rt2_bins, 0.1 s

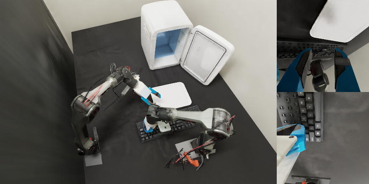R 113 -12 26, 1 2 -100, -97 -26 -1, 0. L 263 -78 111, -20 -60 -77, 69 -64 33, 49. Camera -135 26 955, 48 0 -88, -2 -100 -2

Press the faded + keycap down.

0 128 128 128 128 128 128 255 128 128 128 128 128 128 162
